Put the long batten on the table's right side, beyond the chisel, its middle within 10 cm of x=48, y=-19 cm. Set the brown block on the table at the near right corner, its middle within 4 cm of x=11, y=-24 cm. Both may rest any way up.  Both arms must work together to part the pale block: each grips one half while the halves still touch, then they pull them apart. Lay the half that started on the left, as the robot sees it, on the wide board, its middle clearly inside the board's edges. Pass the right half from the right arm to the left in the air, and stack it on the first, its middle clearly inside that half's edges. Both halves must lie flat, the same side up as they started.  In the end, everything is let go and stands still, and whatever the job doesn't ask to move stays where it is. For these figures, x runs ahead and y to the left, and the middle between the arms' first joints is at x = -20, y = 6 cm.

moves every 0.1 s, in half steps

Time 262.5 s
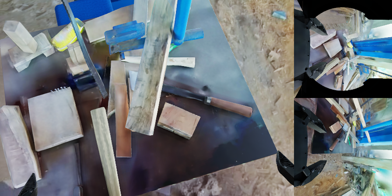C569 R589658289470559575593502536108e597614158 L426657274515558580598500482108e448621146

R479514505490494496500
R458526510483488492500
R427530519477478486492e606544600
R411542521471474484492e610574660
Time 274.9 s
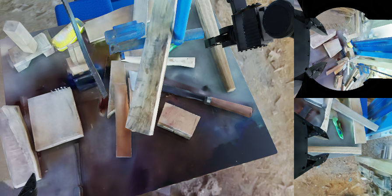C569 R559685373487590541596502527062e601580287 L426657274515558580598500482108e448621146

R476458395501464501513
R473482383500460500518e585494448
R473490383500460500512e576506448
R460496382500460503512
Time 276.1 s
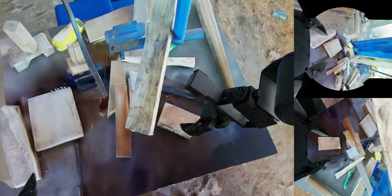C569 R531684312459589522545499589088e622580274 L426657274515558580598500482108e448621146

R480514457497486500500
R492510476497494500500
R498506487
R503504494
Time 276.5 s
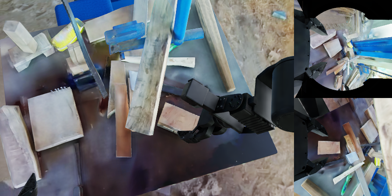C569 R528684309458589520541499591088e621581275 L426657274515558580598500482108e448621146

R503504494
R503506494
R504506496
R504504496
R503504494
R503504494
R504504496
R504506496
R504506496
R504504496
R497522497
R491538497
R490546496
R489546497
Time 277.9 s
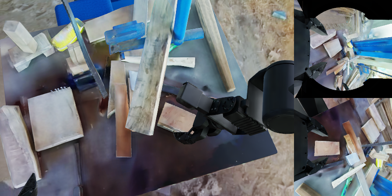C569 R526690309457588520541500591088e618583277 L426657274515558580598500482108e448621146

R490540499
R493534499
R499520499499500499460
R503510497499500499460
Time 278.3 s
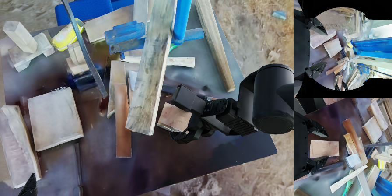C569 R524694310458588519541500591074e615586279 L426657274515558580598500482108e448621146

R506506497499502499467
R506506497499502499480
R504506496499500499480
R504506496499500499480
R508488494
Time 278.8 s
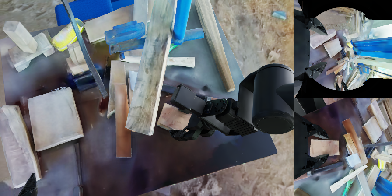C569 R524694310458589519541500591068e615586279 L426657274515558580598500482108e448621146

R511470494
R513466498e522492482
R513468501e522496482
R508486497
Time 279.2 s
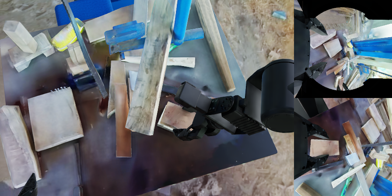C569 R526688309458589519541499591068e618584276 L426657274515558580598500482108e448621146

R504498496
hold
hold
R527498492499496501490
R551498487499490501490
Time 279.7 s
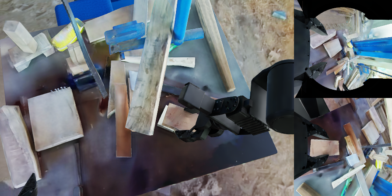C569 R529688308457588517538500592068e622583273 L426657274515558580598500482108e448621146

R589500485500484497490
R608498479500478497490
R621500477499478499490
R620500476500478500490e569504389
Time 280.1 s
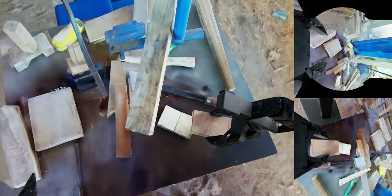C569 R550687303455589510521500598068e635581257 L426657274515558580598500482108e448621146

R620504476500480500490e558510387
R618508471499480501490
R612518474499480499490
R611526476499482499490
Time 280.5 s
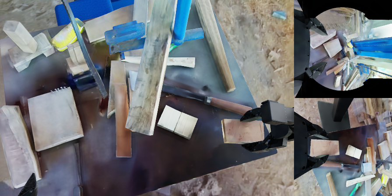C569 R572688299454589502503499600068e643582239 L426657274515558580598500482108e448621146

R573544481497488500490
R546562489
R515554490
R510544490499498499490
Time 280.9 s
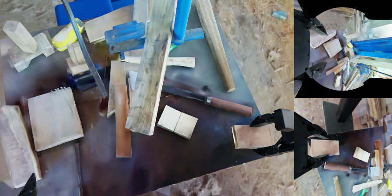C569 R580698298454589500500500600068e643583239 L426657274515558580598500482108e448621146

R501524493
R503512494
R501504496
R501504496
R501504496
R501504496
R501504496
R501504496
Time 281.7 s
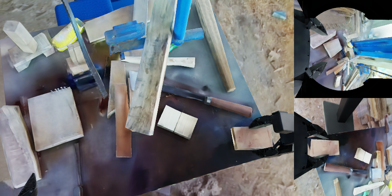C569 R580700297454589500499500600068e642584240 L426657274515558580598500482108e448621146

hold
hold
hold
hold
R500500500500500500520
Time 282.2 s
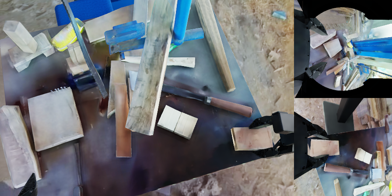C569 R581700297454589500499500600069e642584240 L426657274515558580598500482108e448621146

R500498500500500500520
R500498500500500500517
R500498500500500500507
R499472501
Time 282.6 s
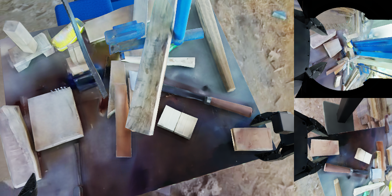C569 R581699296454589499499501600087e642583240 L426657274515558580598500482108e448621146

R496448502
R459436519503510503500
R423438526503518506500
R392460527502520510500
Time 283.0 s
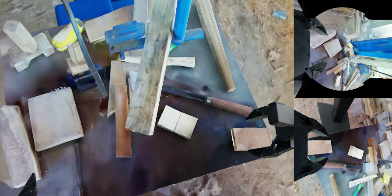C569 R570689299452588504509501600087e643582239 L426657274515558580598500482108e448621146

R381486530503522511500
R378498525503522508500
R380502519500522508500
R377502519500522508500e458536573
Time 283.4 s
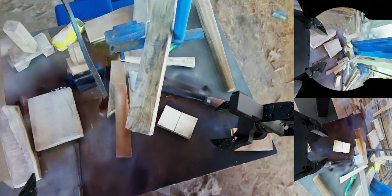C569 R546688306448584516528500596087e636584254 L426657274515558580598500482108e448621146

R382504520503522508500e452548568
R391510513502518510500
R410518511499514507500
R438522513500508503500
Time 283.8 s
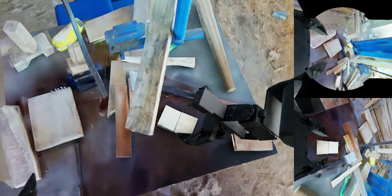C569 R526690310446581524540500592087e627592266 L426657274515558580598500482108e448621146

R462524508
R486516503
R496504502e500512497
Re503508494
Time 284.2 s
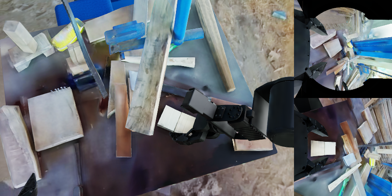C569 R523692310446581524540500592087e624595269 L426657274515558580598500482108e448621146

hold
hold
hold
R494514506500502500500
R486528509
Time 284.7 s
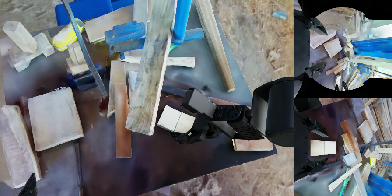C569 R522694311446581524541500591087e623596269 L426657274515558580598500482108e448620146

R478532509 Le477476489
R479532508 Le467468485
R483526506 L497504494
R486524503 L498504496
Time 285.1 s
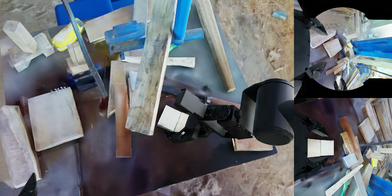C569 R519700313446581524541500591087e619600272 L426657274515558580598500481108e444617144

R492514503500502500460 Le484482493
R497506500500502500460 Le483484495
R499500499499500501468 L497504497
R499500499499500501482
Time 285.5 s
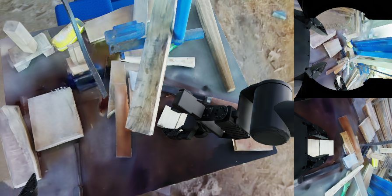C569 R518701313446581524541500591066e618600272 L426657274515558580598500481108e442615143

R500500500500500500482
R500500500500500500482
R504500493500492500490 L511506503503508500500
R511498486500484500490 L524510506504518498500
R514498483500478500490 L544524509503532497496e441474504
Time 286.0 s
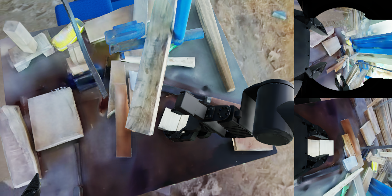C569 R519701311444580519534501594066e619599271 L430657275523556580596500472108e439614144

R514500483501476499490 L556530514506542497500e425478515
R512500484501476499490 L565538512507548496493
R512498484500476500490e511498491 L567538514508548494495
R514498488500476500490e511498488 L567534517507548493494
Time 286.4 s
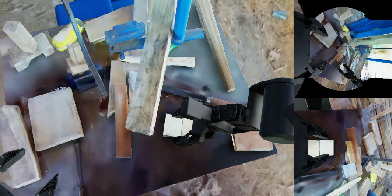C569 R521701306442581508515500599066e621598270 L443664278551550570581500441101e424613151

R515500490500478500490 L567532519507548493500
R514500488500478500490 L566532521507550493494
R517500488500476500490 L566534521507550493500
R517498491501476501490 L569534524507548493494
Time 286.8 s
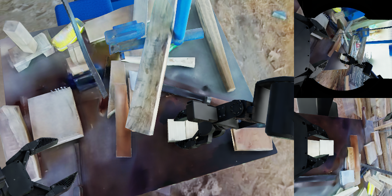C569 R524701303441580497497501600066e622597270 L457670281575544549555500416095e411620167

R518500492503478500490 L574534523505548491500
R517500494501480499490 L578532525504548490495
R513498495500484500490 L581530528504546490500
R510500501500492500490 L584528530505540491500
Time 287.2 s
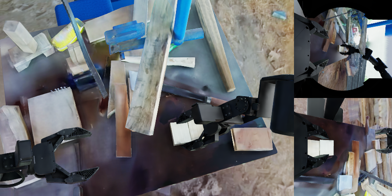C569 R526701301441580490484501599066e623596269 L473677285590537522524499403090e408630188

R510502504 L587524533505534491500
R507500504501500499522 L591520531503526491500
R506500503501500499522 L591518531501520493500
R501498501500500500518 L590516527500512494500
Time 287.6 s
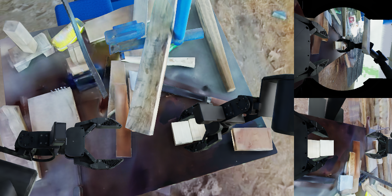C569 R527701301442581490483501599083e623595269 L490682291594532507507500400090e417640204

R501496501500500500507 L590514527501506496500
R521486504503500494500 L591518526
R540478507504500487500 L591522526
R555470511504500484500 L583526523
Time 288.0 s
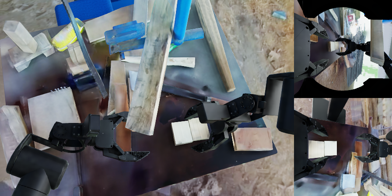C569 R533698302447584490483501599087e626593268 L508687296595531505506500400090e427646212

R560466513504500482500e526476475 L576528522500500500500
R563472515505500480500e523482475 L561528520500498503500
R556474514505500483500 L551524516
R547484509502500486500 L536518509500500503500
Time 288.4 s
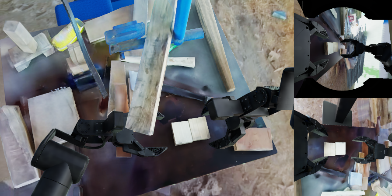C569 R546694304459591492483501599087e630589264 L519692300594533507507500400090e434649216

R537486510503500489500 L527514506
R518494504503500494500 L513506504
R506496503 L507502501
hold
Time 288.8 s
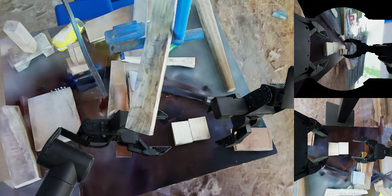C569 R549693304462592493483500599087e631587262 L521694301594533507507500400090e436649218

hold
hold
hold
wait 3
R492512500500502500500 L514508500499496507500
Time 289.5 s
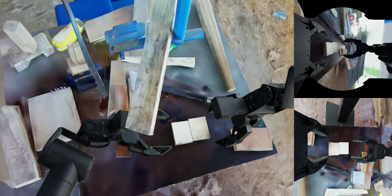C569 R549693305462592494484500599087e631587263 L522694301594535507508500400090e437649218

R486524500500504500500 L528516502499492513500
R483532495 L537512496497494511500
R486532495 L534512496497494511500
R489528495 L528508499500494508500
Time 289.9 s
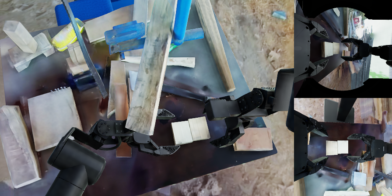C569 R546698305462592495485499599087e628590265 L528697302589543512513501401090e439650216

R490524493497502500500 L525506496500496506500e499500501
R490520493 L520508497497496506500e494498506
R491518495 L516508498499498507500
R496512496499500499460 L510502501500498503460
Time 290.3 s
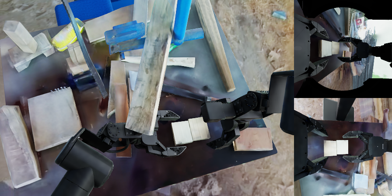C569 R545701305462592495486500599083e627591267 L531699302587547514516500401086e439650217

R497506497500500500460 L506498500500500500460
R499504499500500500468 L501498499500500500466
R500504497499500499481 L501498499500500500482
R501504496499500499481 L501498499500500500481
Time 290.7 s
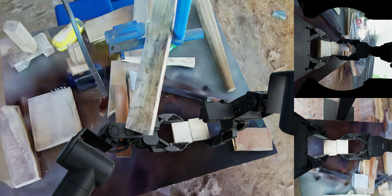C569 R545701305462593495486500599068e627592267 L532699302587547515516500401067e439650217

R498504496500500500481 L501498499500500500481
R510498498 L489490495501504493490
R523492499 L476480491502506486490
R530486501 L462482491501504484490
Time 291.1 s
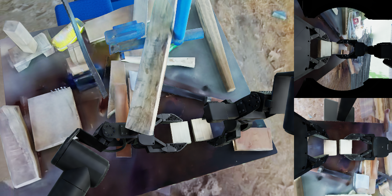C569 R548700305463593495486500599068e628591265 L530696301590541512513501401067e437649216

R528482505 L459484488501504484490
R521486504 L464486491500504486490
R517490502 L470490494500504489490
R508494500 L483494498500502494490
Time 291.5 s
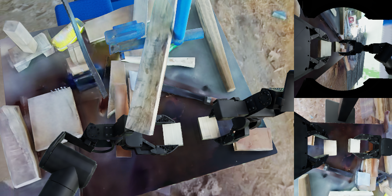C569 R552698305463593495486500599068e631589262 L524693299594532509510501400067e435649215

R503496500 L489500500
L494500500
hold
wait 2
R494494492499498501490 L480482492501500496490
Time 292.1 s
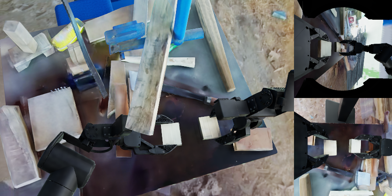C569 R552698305463593495486500599068e631589262 L523692299594531509510500400067e433648215

R488488483499496501490 L463466484501500493490
R478478474500494500490 L434450479500498492490
R475474465500492500490 L414436474501498490490
R464470460500490500490 L393450484501488496490
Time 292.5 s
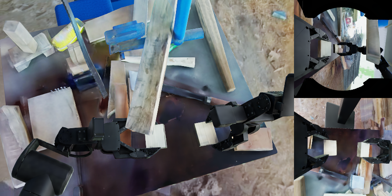C569 R548693299463592492481500598068e631588262 L508681295596525512512500401067e425645207

R459472456500490500490 L388464493500478500490
R446474455500488500490 L383486505499470507490
R444476458500488500490 L380500513497466511490
R438480461501488501490 L380508519495462514490e477472437
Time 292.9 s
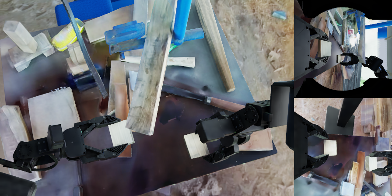C569 R538689290464593489474501597068e629588265 L484679297590530532534500406067e415638195

R437486462501490501490e474522528 L380510522493460513490e487476441
R435492461500490500490e465528531 L382510526495458511490
R434496457499490501490 L382512529493458510490
R434496459499490501490 L386510533492456509490
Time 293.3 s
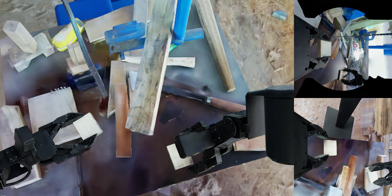C569 R526687282465593487468500595068e622592272 L460681304573539556561500421067e414634185

R437496462500490500490 L386510538493454507490
R442496465501490501490 L391508543494454506490
R450496469500492503490 L395512544494454506490
R461496474499494501490 L425526533497466503490
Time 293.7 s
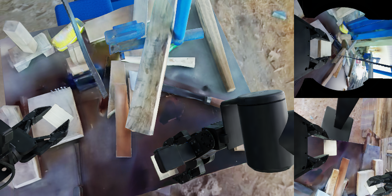C569 R516686276465593486462500593068e614595277 L438684313550545574583500444067e416634182

R467498480 L451542523499478501490
R476498485500496500490e478522509 L476546511497488500490
R481500488 L496538504e520518511
R487500490 L501520501
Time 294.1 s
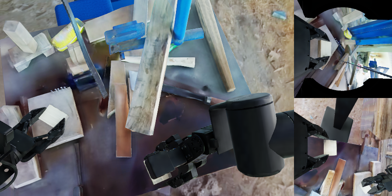C569 R512686274465593485460500592068e610598279 L433692315543546577587500451067e419638184

R494500494 L501506501
hold
hold
hold
L501500501500500500519
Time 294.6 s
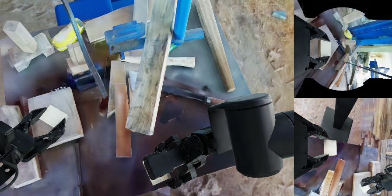C569 R511686274465593485460500592068e610598279 L433692315544546578587500451068e420638184

L501498501500500500519
L500498500500500500516
L501498499500500500507
L492482482
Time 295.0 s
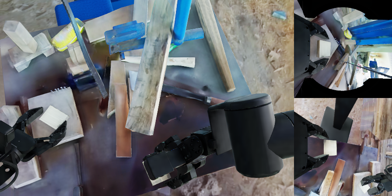C569 R511686273465593485460500592068e610598279 L433692314544546578587500451085e419637183

L479468464
L494458434500508500500
L516452410499514501500
L558472409499522501500
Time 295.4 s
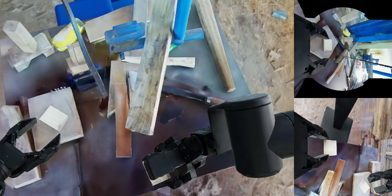C569 R511686273465593485460500592068e610598279 L434683301549545574583500445085e418631173

L591492421499530501500
L607502425497532500500
L608500426499532501500
L610502428499532501500
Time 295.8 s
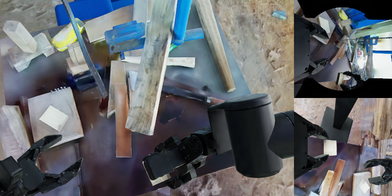C569 R511686273465593485460500592068e610598279 L455682287564546562569501428085e417625166

L610502428497532500500
L611500426499532499500
L608498426499532499500
L611500432497530500500
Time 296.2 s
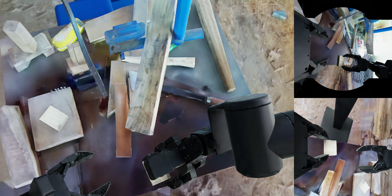C569 R511686273465593485460500592068e610598279 L477682273575547546551501414085e416623164

L614498440499530499500
L607500469499520499500e512526517
L596504497500512500500e522540523
L572498511501506499500
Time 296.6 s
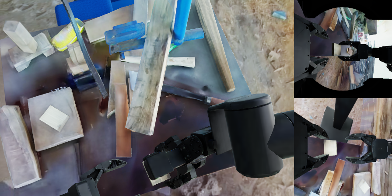C569 R511686273465593485460500592068e610598279 L496684267580548535540500408085e418626167

L549498516
L523498511
L510496504
hold
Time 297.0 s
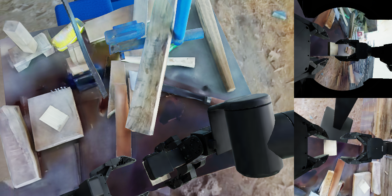C569 R511686273465593485460500592068e610598279 L500684269581548535539500408085e419630169

hold
L517502505
L533504509
L534502510500502497500
L529502511
